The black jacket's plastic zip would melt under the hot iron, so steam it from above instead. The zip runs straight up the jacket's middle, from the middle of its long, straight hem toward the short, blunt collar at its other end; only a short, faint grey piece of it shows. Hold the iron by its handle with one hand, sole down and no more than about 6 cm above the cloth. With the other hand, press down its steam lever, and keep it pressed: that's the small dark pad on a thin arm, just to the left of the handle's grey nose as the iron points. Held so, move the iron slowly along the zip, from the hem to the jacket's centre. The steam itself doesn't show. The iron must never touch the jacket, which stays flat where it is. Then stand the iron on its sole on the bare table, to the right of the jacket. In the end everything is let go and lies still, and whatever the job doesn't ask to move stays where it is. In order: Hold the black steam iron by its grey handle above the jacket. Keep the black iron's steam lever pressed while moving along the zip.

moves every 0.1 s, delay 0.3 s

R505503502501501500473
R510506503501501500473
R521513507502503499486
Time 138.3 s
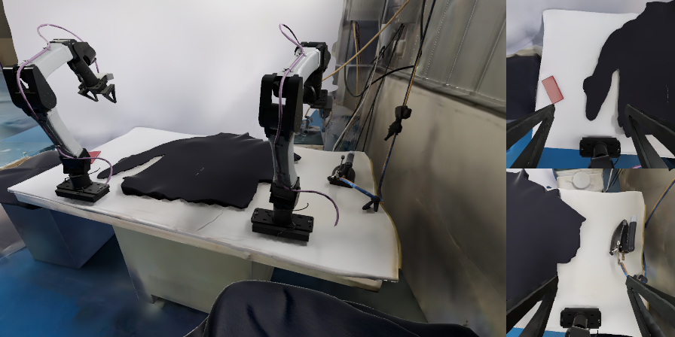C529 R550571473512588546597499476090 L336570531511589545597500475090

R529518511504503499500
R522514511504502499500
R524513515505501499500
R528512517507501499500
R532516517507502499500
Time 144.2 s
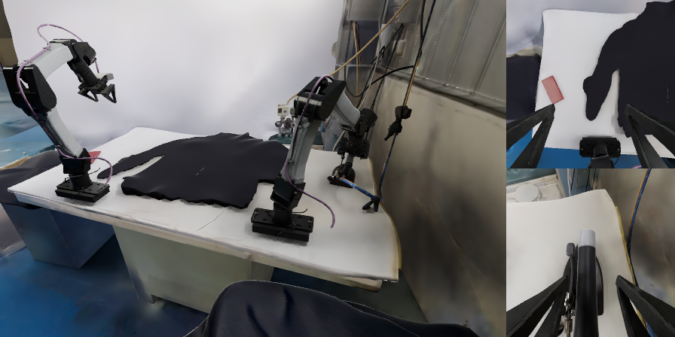C529 R605623493526578557591500458064 L336570531511589545597500475090

R494512498
R494510497
R493510497
R493510497498500502500
R493510497498500502500
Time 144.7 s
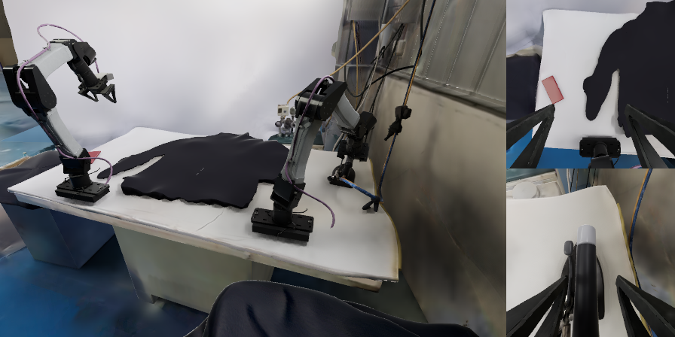C529 R605625493526578557591500458064 L336570531511589545597500475090

R493509497498500502500
R495507498
R497503499
hold
hold
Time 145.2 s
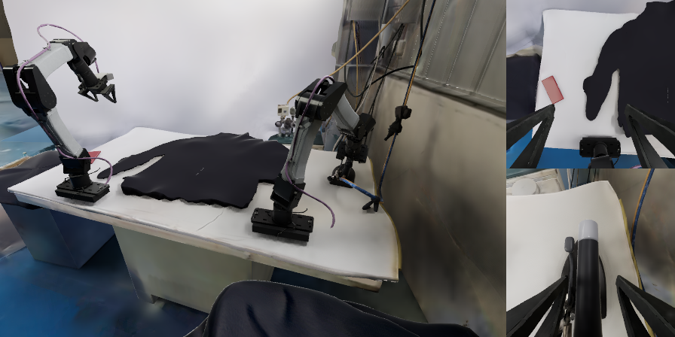C529 R604627493525579556591500459064 L336570531511589545597500475090

hold
R500500500500500500460
R500500500500500500460
R500500500500500500460
R501500499499500500470
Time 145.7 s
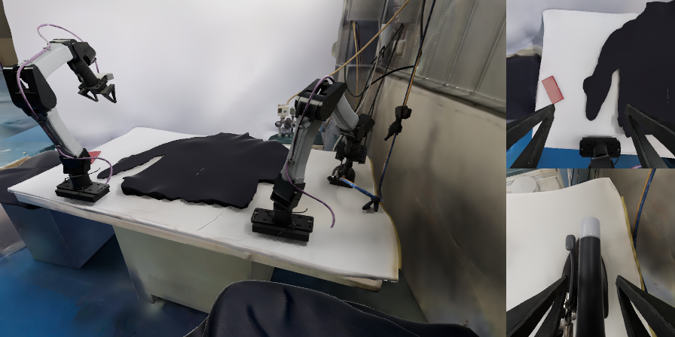C529 R604628493525579556591500459054 L336570531511589545597500475090

R501500500500500500470
R501500500500500500470
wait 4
R501498500
R501495500
R501489500
R500482499
R497470499498500501490
R495458498497500502490
R491443498497500502490
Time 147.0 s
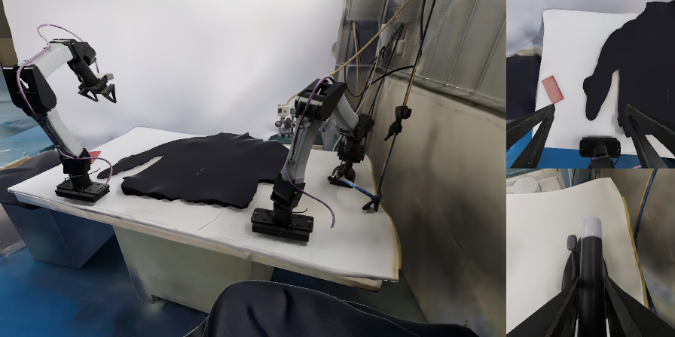C529 R603628493524579556591501459031 L336570531511589545597500475090

R490428500499499501490
R495430506504499498490
R496417509507499496490
R501420514511499493490
R505422517513499491490
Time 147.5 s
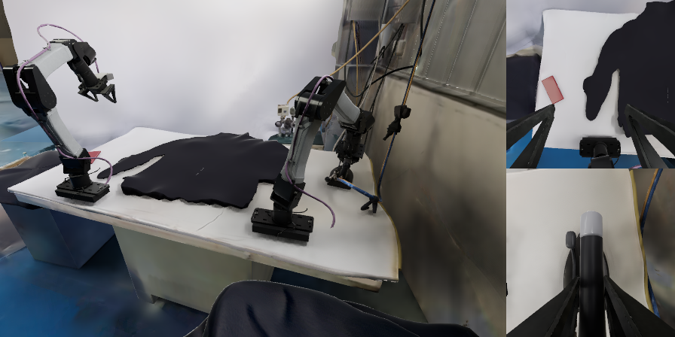C529 R599626488516589543590505458031 L336570531511589545597500475090

R510425521517499488490
R513427523519499487490
R514427524519499487490
R514427524519499487490
R514428524519499487490
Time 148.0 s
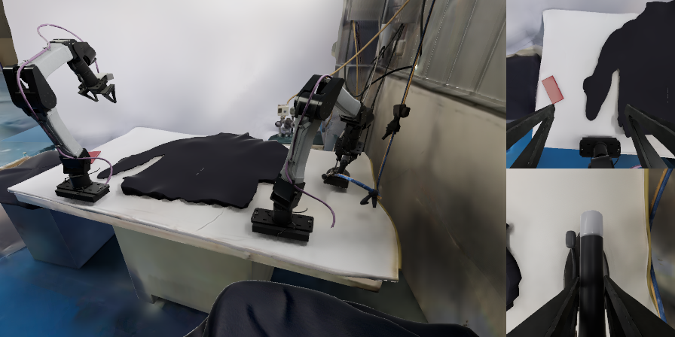C529 R595624485509593535590507457031 L336570531511589545597500475090

R512433522519499487490
R504427517515499490490
R501441513511499493490
R500459509507499495490
R499480504505499497490
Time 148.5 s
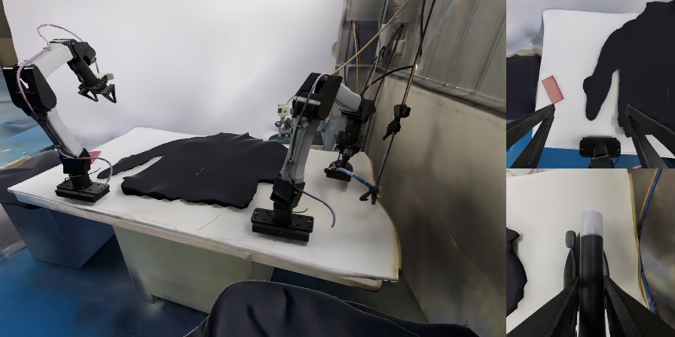C529 R597615488514590541590505457031 L336570531511589545597500475090

R498493500
R500496499
R501495500
R503493502503500497490
R503493502503500497490
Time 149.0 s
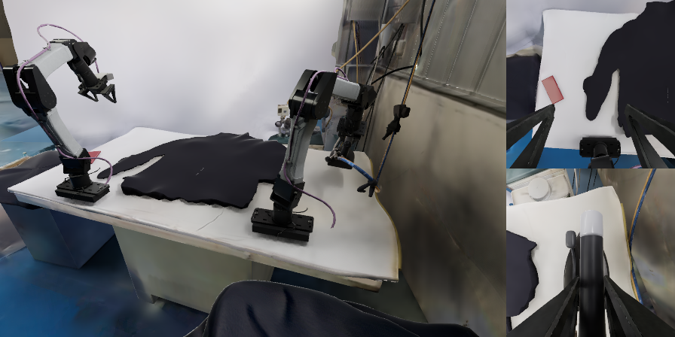C529 R597604491517587546591505458031 L336570531511589545597500475090

R503494502503500497490
R503495502503500497490
R503498502
R502500502
R502501502
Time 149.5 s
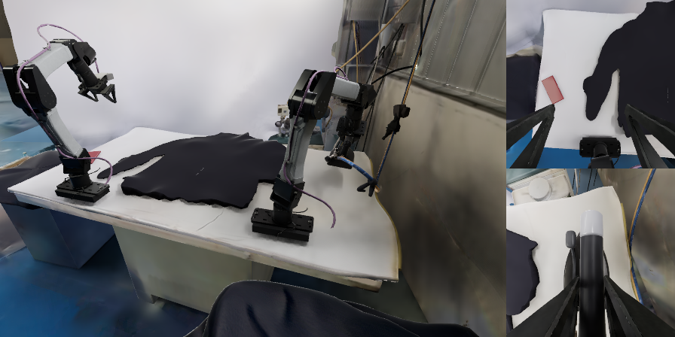C529 R597603490517587547591504458031 L336570531511589545597500475090

R501501502
hold
hold
hold
hold
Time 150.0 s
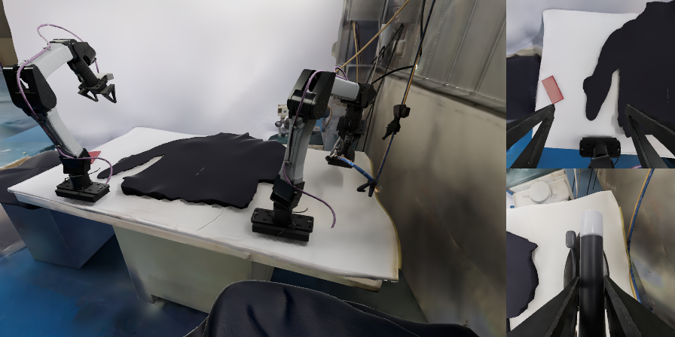C529 R597602491519586548591503458031 L336570531511589545597500475090

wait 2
R494501501499499501490 L503501497501501499460
R487502501 L506502494501503499460
R473502503499497501490 L513503488503505498460
R459501504499496501490 L520502484505508496467
R462498502499496500490 L519500486505507496478
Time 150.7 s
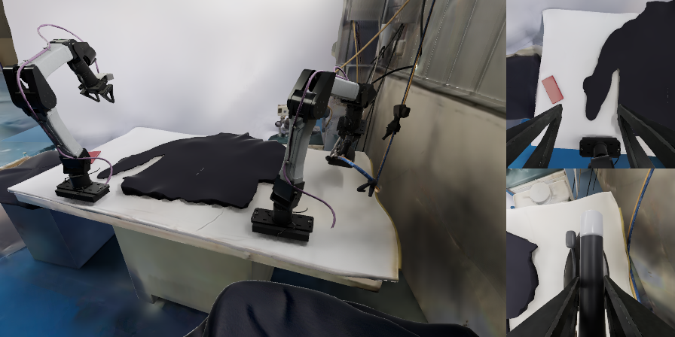C529 R597602491519585548591503459031 L336571531511589545597500475060

R461494501500497500490 L520500487506508495494
R463494500500498499490 L522501488506508494500
R461496499500499499490 L525504484506509493500
R473499498 L520500489505507494500
R470501499498500500490 L520499489506507494500
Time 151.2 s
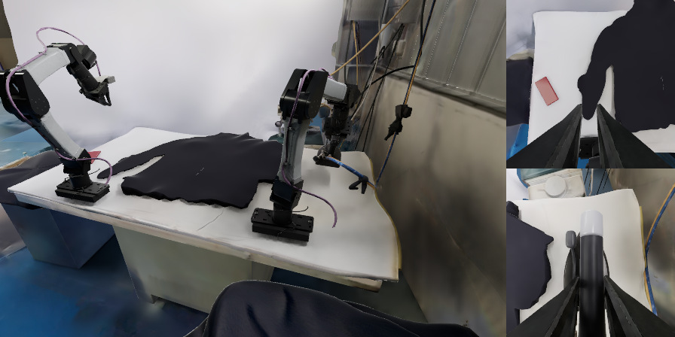C529 R582603494514585550594504467031 L341573524517587546594499467018

R469502499498500499490 L522501489506507493500
R464502497498500499490 L525504484506509493500
R472502497 L520500489505506493500
R472501497498501499490 L520498490505506493500
R472502497498501498490 L522500490505507493500
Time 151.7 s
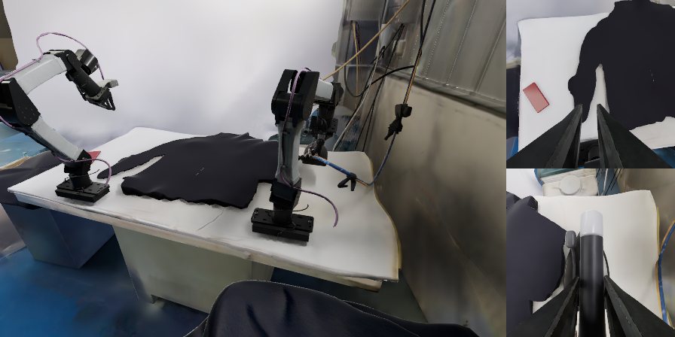C529 R568602495511585552596505472031 L349576517526584548590497457018

R468503495498501497490 L526503485505509493500
R478504496497502497490 L519500489505506494500
R476504497498502498490 L518499490505505494500
R475504497498502497490 L519500490505505494500
R470504495498502496490 L523503486505506494500
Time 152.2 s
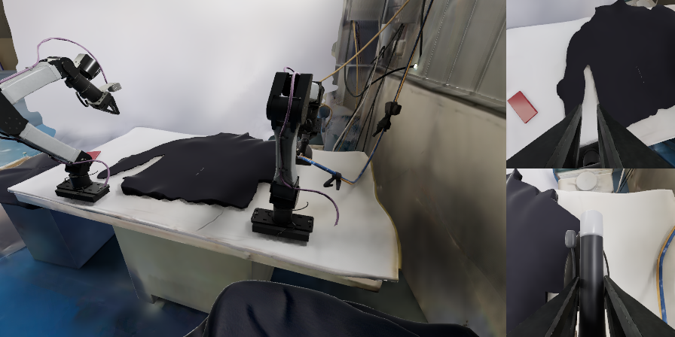C529 R551601495506585553598506479031 L356578510537580548584494446018

R479504496498503497490 L517500491505504494500
R478504496498503498490 L516499492506503494500
R477504495498503497490 L517499492506503494500
R473505494497503495490 L523502488506505494500
R480505495497503495490 L517499493505503494500
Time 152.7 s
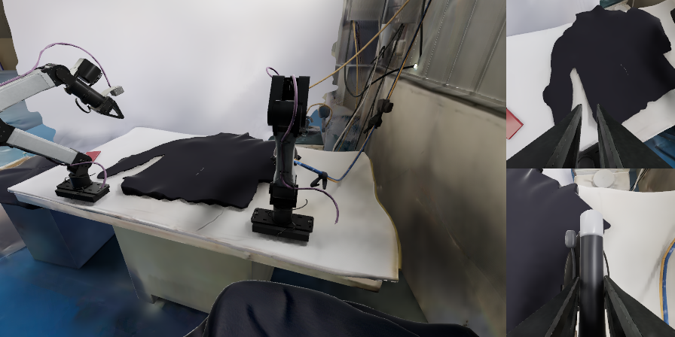C529 R536601494502584554599507486031 L364579502547575547577492436018

R479506495498503496490 L515498495506501494500
R479506494498504496490 L517498494506501493500
R475506492498504495490 L522500488506505493500
R484505495499505495490 L517498493505502494500
R482505495499505495490 L516496495506500493500
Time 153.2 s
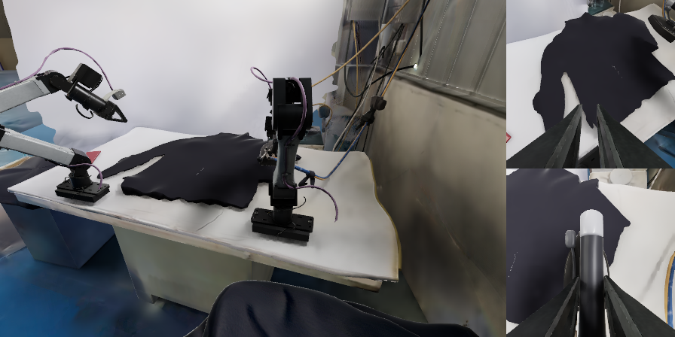C529 R521601493497584554599508493031 L370581496555570545569492428018

R481505495499505494490 L518497493506501492500
R476505494500505493490 L522499489506504492500
R485505496500505493490 L517497494505501493500
R484506495500505494490 L518495495505501492500
R483507495500506493490 L519495492506502491500
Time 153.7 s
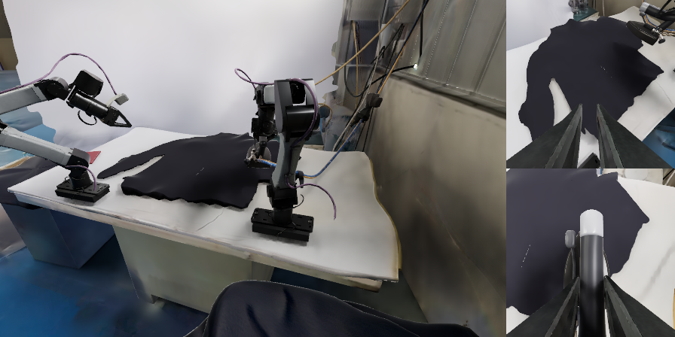C529 R507601489494585553600508499031 L377584488563566542560493420018

R479508494501506492490 L523498488506504491500
R487508497501506492490 L518496492505502492500
R485509498501506493490 L519494494505501491500
R483510499501507492490 L521495492505502491500
R478511498501506491490 L524498487505504491500
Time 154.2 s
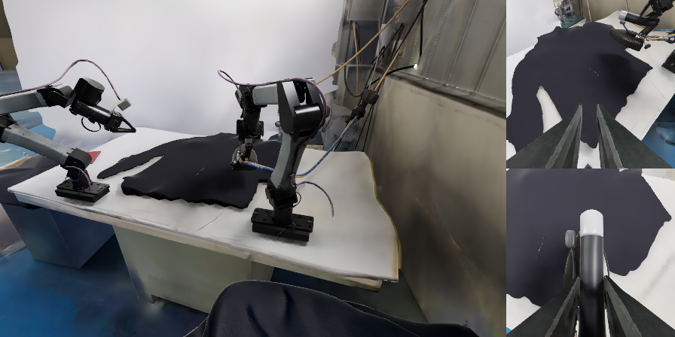C529 R491601484489584552599509506031 L384586481570561538551494414018

R485511502501507491490 L520497491504502493500
R483509502502507492490 L521496491504502492500
R481505503504507491490 L522495490504503491500
R475503503506507491490 L525498485505505491500
R481500506506507492490 L520496489504504492500
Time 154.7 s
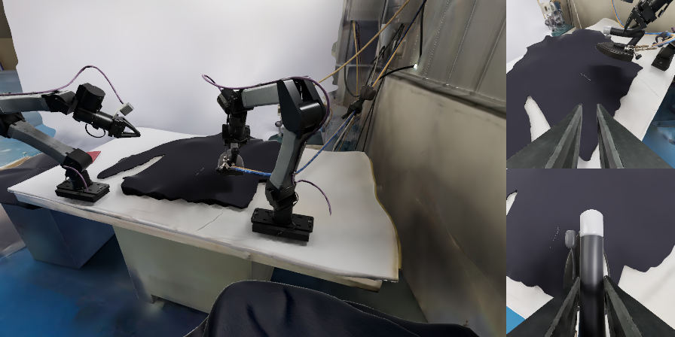C529 R478604478485586549599510512031 L390588476576555535544496410018

R479498506507507493490 L520495490504504492500
R479497506508507493490 L521495490504504492500
R473498505509507492490 L524497487505506492500
R480499507509507493490 L520497489504505493500
R479499505508507493490 L518497493504503493500
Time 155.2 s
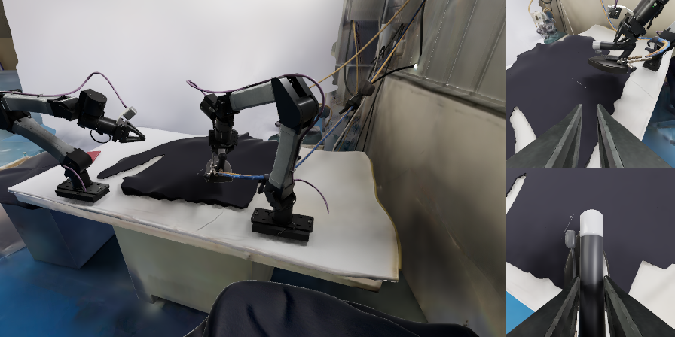C529 R466607472483587546598510517031 L397590470581550531537497407018

R479500504509507493490 L518497495504503493500
R473500503510506492490 L519499494504503493500
R480499507510507493490 L515498496503502494500
R479499505510507494490 L514500498502502495500
R479499504511507494490 L514501501501501495500
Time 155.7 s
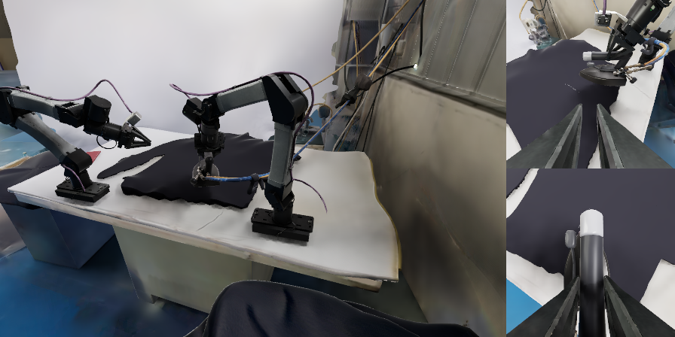C529 R454608466482588545597509522031 L403593466584547527531500405018

R478500504511507493490 L514504501501501496500
R475502501511507493490 L515507502501501496500
R477503502511507494490 L515506503500501495500
R482502505512508494490 L515504503500501495500
R492501511513509494490 L512500502500501495500
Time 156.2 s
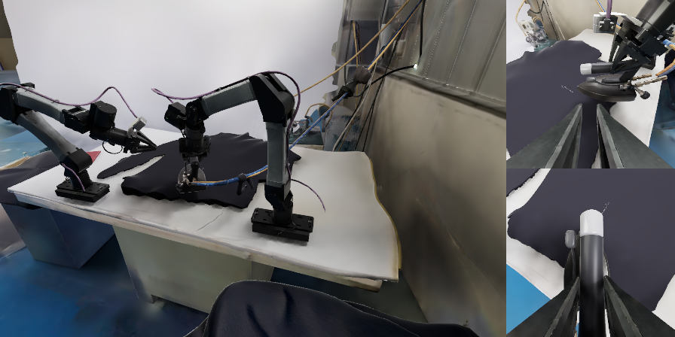C529 R441609459479588543596509528031 L407597465585546527529501404018

R494499515514510494490 L511497500500501495500
R495498516514510494490 L510498501500501496500
R493498517514510495490 L509500502501501497500
R493497516514510496490 L507501502501501497500
R494497516514510496490 L507500501501501497500
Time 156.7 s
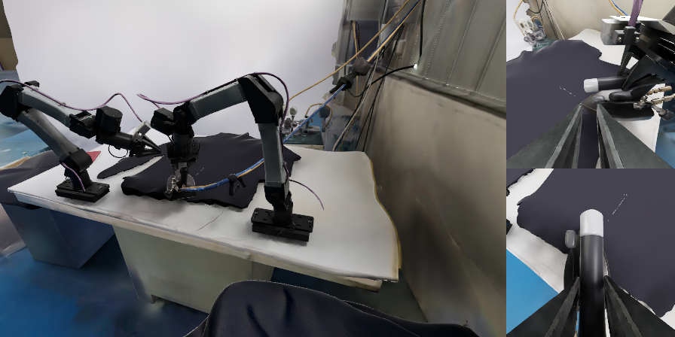C529 R433612453478589540594509532031 L411601466586544527529501404018

R495497516514511496490 L507500501500501497500
R495497517514511496490 L507500502
R495498517514511496490 L506500502
R497497518514511496490 L505499501
R499497519514511496490 L504498500
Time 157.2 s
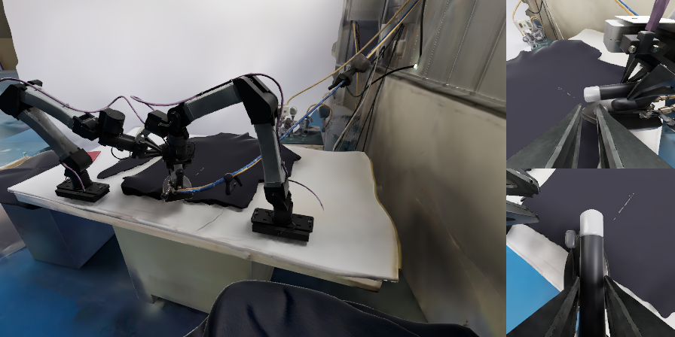C529 R429612451478589540594508534031 L413603466586544526529501404018

R501496521514512497490 L504498501
R502496521514512497490 L503498501
R502496521514512497490 L503498501
R502496521514512497490 L502498500
R503496521514511497490 L502498500
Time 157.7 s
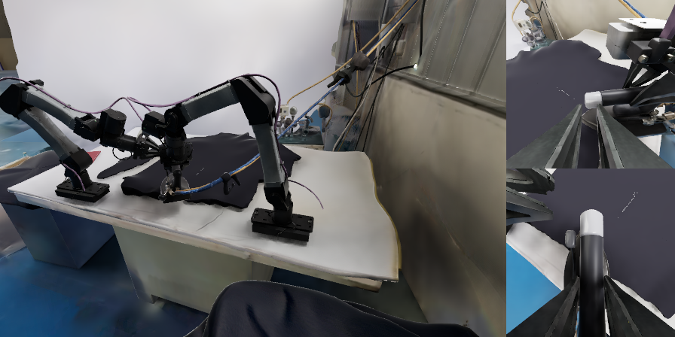C529 R428613450478589540593508535031 L414603467586544526529500404018

R504494520513510498490
R506492518512508498490
R506491517511507498490
R505492515510505499490
R504494512509504499490
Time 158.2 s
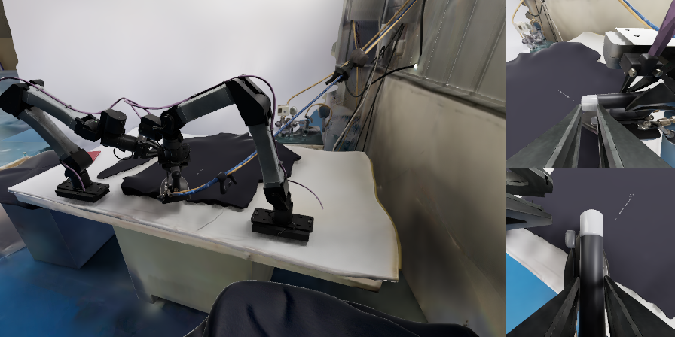C529 R427614452482588543595505530031 L414602467587542526528500404018

R504496510507502498490
R503497507506501499490
R502498505504501499490
R502499504503500499490
R501500502
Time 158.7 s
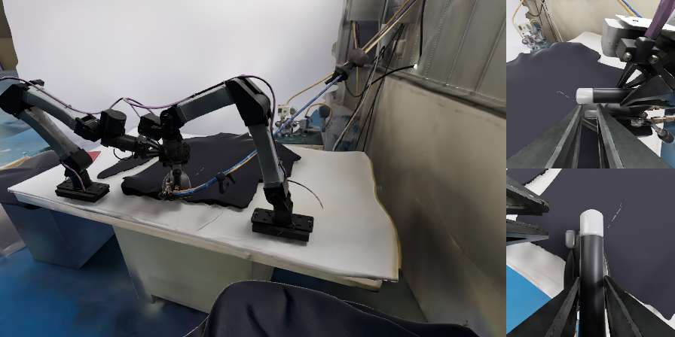C529 R428612454484585550597503526031 L414602467587542526528500404018

hold
hold
hold
hold
hold
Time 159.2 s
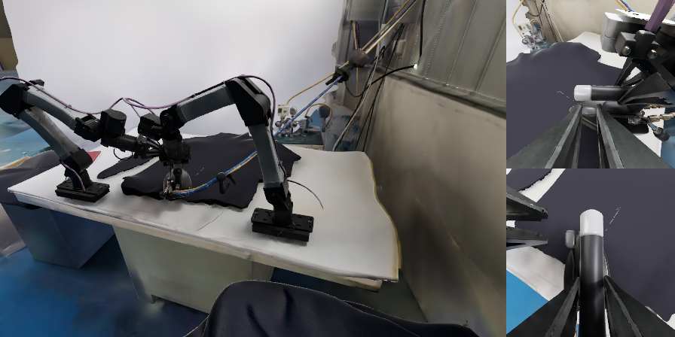C529 R428612455485584552597501525031 L414602467587542526528500404018

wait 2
R501502500 L501502500
R501502500 L502503500
R502502500 L506504500
R502502499 L509504500
R502502499 L511504500
R502502499 L512503499
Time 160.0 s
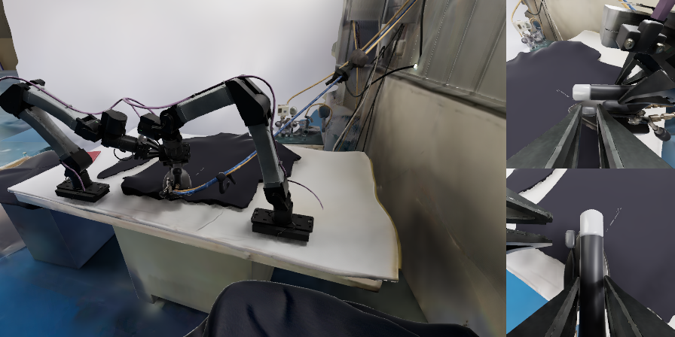C529 R428611456485584552597501526031 L415604467586543526528500404018

L511503499500500496500
L509505500500500496500
L506506500500500496500
L505506500500500496500
L506506500500501496500
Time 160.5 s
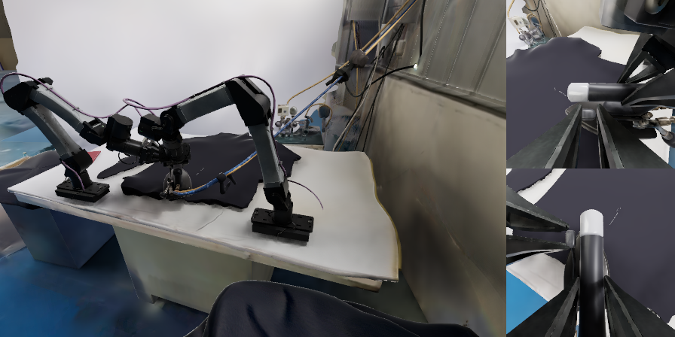C529 R428612455485584552597501526031 L417608467585545526529501404018

L506508500
L505509501
L504508500
L504506499
R499498501 L504506499
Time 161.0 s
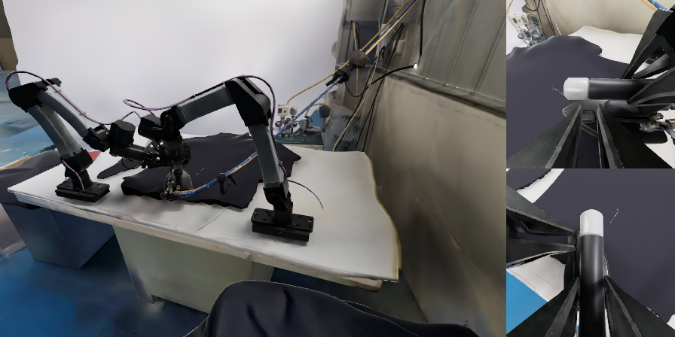C529 R428612455485584552597501526031 L419613467586543527529501404018

L503509499
R499498501 L502511499
R498498501 L500511499
R498498501 L498511499
R497497501 L497511499500501504500
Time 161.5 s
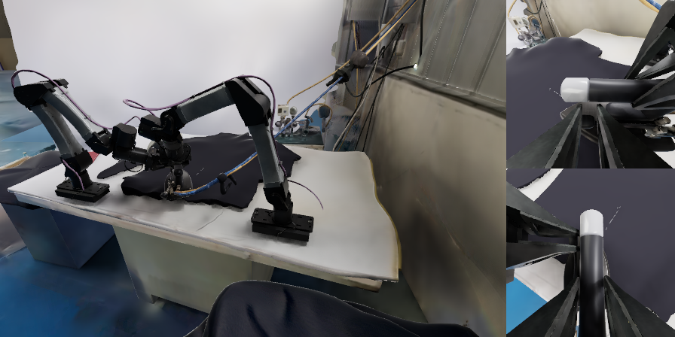C529 R429612455486584552597500526031 L421615468588540527530500404018

R497497501 L497511499500501504500
R497497501 L497511499500501504500
R497497501 L497510499500501504500
R496497501 L496510500500501504500
R496497501 L496510500500500504500
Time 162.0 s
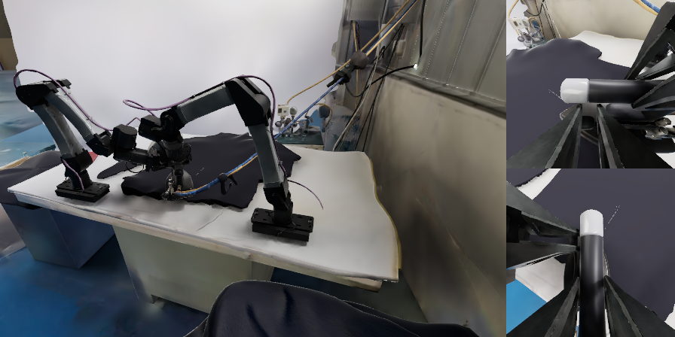C529 R429613455487584552597499526031 L421615468588539527529499404018

R496497501 L496510500500500504500
R496497501 L496509500500500504500
R496496501 L496508500500500504500
R496496501 L496508500500500504500
R496496501 L496508500500500504500
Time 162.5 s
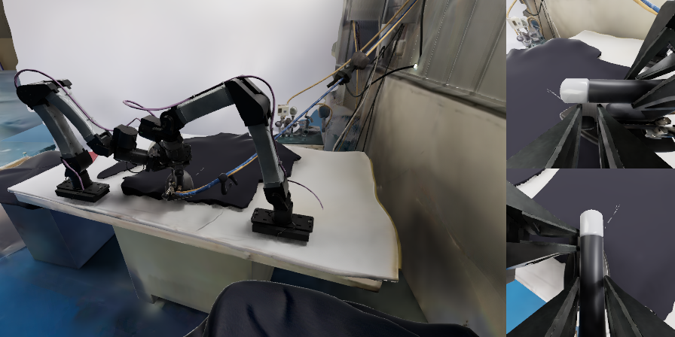C529 R429613455487585552597499526031 L422615467588539526529499404018

R497496505 L497507504500500503500
R498496509 L498506508
R498496512 L499506511
R498496514 L499507512501500503500
R499496514 L499507512501500503500
R499496514 L500507512501500503500
R500496514 L500506513501500503500
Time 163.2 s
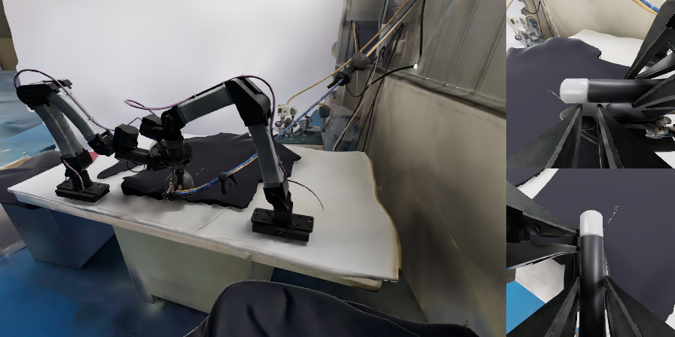C529 R429613457487585551597500525031 L422616469588539525528498404018

R500495514 L500506512501500503500
R500495514 L501505512501500503500
R500496514 L501505512501500503500
R500496515 L502505513501500504500
R500495514 L502505512501499503500
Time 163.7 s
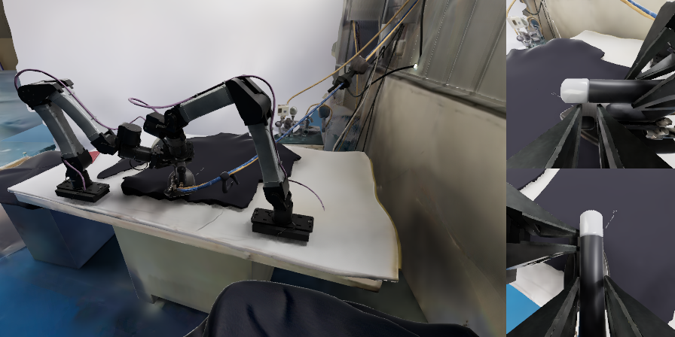C529 R430613461487585551597500524031 L423616474589539525528498404018

R500495514 L502505512501499503500
R500495514 L502504512
R500494515 L502504513
R500493515 L502503513
R500493515 L502503514
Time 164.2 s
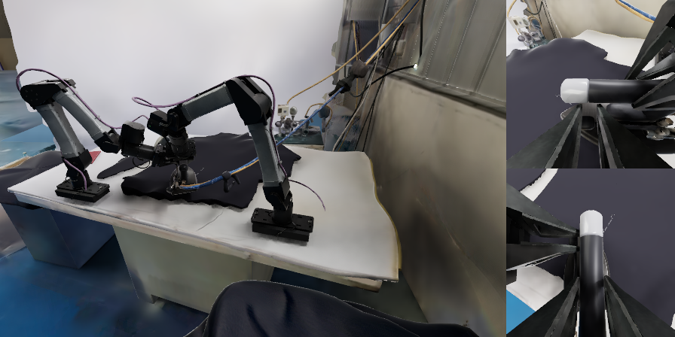C529 R431614466487585551597500524031 L424616478588540525528499404018

R500493515 L502503514
R500492515 L502503514
R500492514501497501490 L502503514
R500491514501497501490 L502502514
R499491515501497501490 L502502515
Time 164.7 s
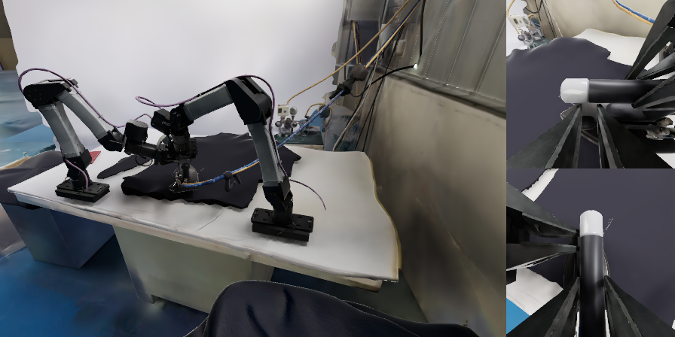C529 R432614470487585552597501524031 L424617482588540525528499404018

R499491515501497501490 L502502516
R499491515501497500490 L502502515
R499490515501497500490 L502501515
R499490515501496501490 L503500516
R500489516501496501490 L503500516
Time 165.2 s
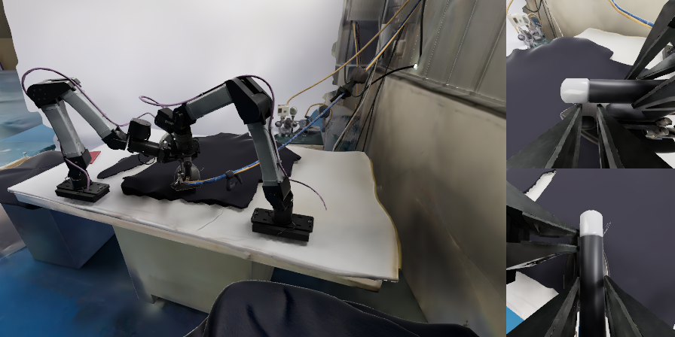C529 R433615474487584552597501523031 L425617487588541524527499404018

R499489515501496501490 L503500516
R499489515500496501490 L503500516
R498490515500497501490 L502501516
R498489516500496501490 L503500516
R498489515501496501490 L503500516
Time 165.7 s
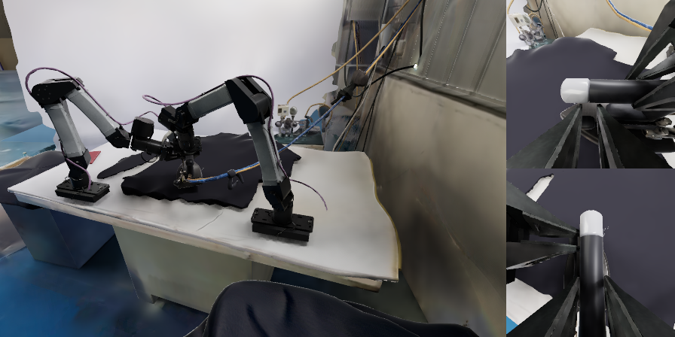C529 R434615479487584552597501523031 L426617491588541524527499404018

R499489515501496501490 L503499516
R499488515501496501490 L503499516
R498488516500496501490 L503499517
R498489516500496501490 L503499517
R498489516500496501490 L503499516
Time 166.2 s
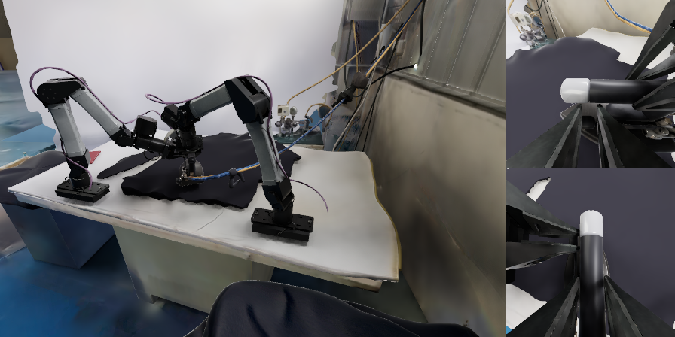C529 R435615483488584552597500523031 L427617496588541524527499404018

R499488515500496502490 L504499515
R499488515500495502490 L504499516
R499488515501495502490 L504498516
R498488515501495502490 L504498516
R497488516501495502490 L503498516
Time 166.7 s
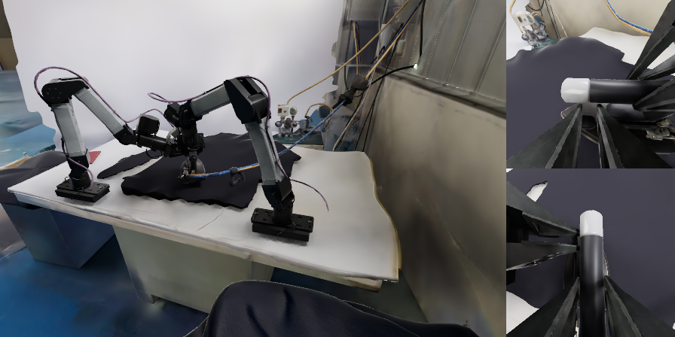C529 R436615488488585552597500522031 L428618500588542525528499404018

R497488516500495502490 L503499517
R497488516500495502490 L503498517
R498488516501495502490 L504498517
R498487516501495502490 L504497517
R498487516501495502490 L505497517
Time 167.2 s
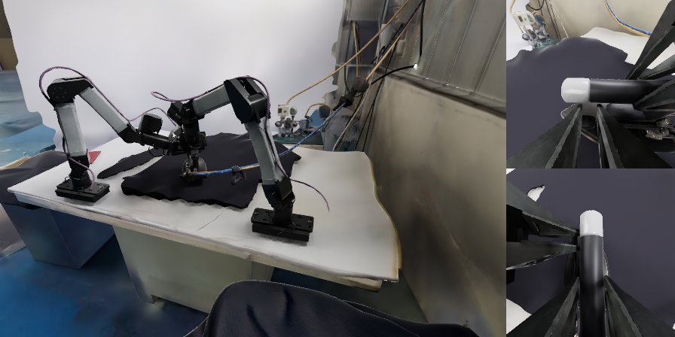C529 R437615492488584552597500522031 L429618505587542524528498404018

R497487516501495502490 L504497517
R498487516500495502490 L504497517
R498487516500495502490 L504497517
R498486516500495503490 L504497517
R498486515500495502490 L505496516
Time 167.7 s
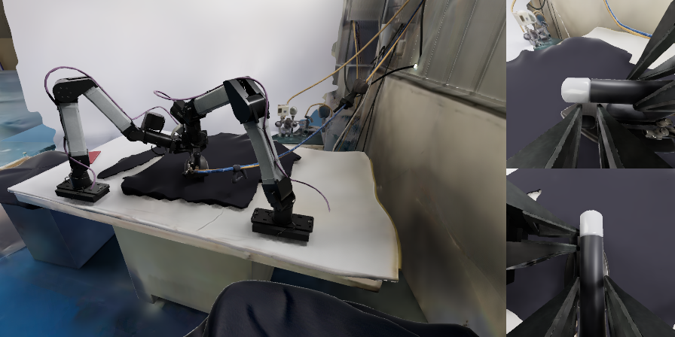C529 R438615497489584553598499522031 L430618510587542524528498404018

R498486514500495502490 L505496516
R498486515500494502490 L505496517
R499486515500494503490 L505496516
R499486514500494503490 L505496516
R498486514500494503490 L505496516
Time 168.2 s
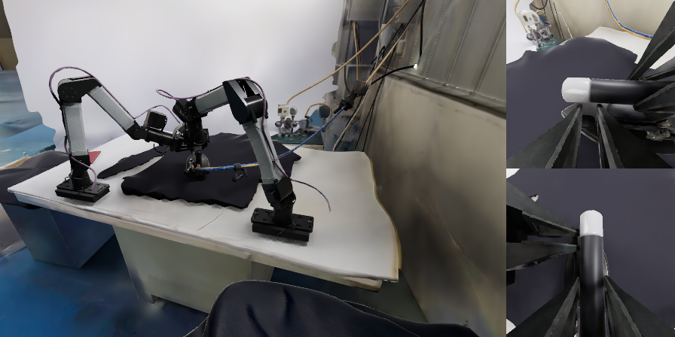C529 R438616502489584553598499521031 L431618515587543525529499404018

R498486515501494503490 L505496517
R498486515501494503490 L505496517
R498485515501494503490 L505495517
R497485516501494503490 L505495518503499500500
R497484517501494503490 L505495519503499500500
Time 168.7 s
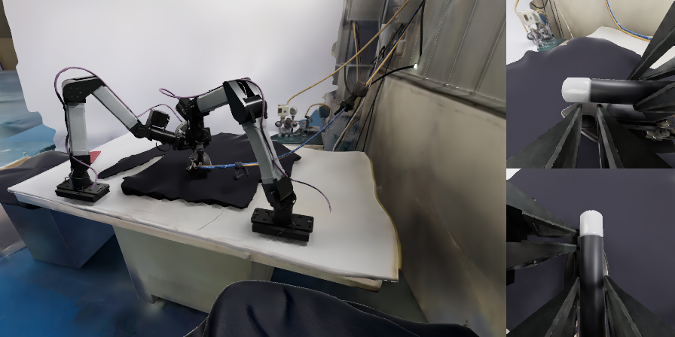C529 R439616506489584552598499521031 L432618519587543525528498404018

R497484516500494503490 L505495518503499499500
R497484515500494503490 L505494517
R498484514500494503490 L505495516
R498484514500494503490 L506494516
R499484514500494503490 L507494516
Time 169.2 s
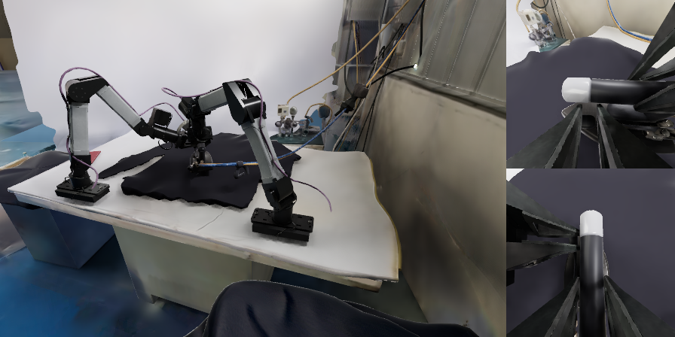C529 R440616511490584553598499521031 L433619524587543525529499404018

R498484514500493503490 L506494516
R498484514500493503490 L506494516
R498483514500493503490 L506494516
R498483514500493504490 L507493516
R498483513500493504490 L507493516
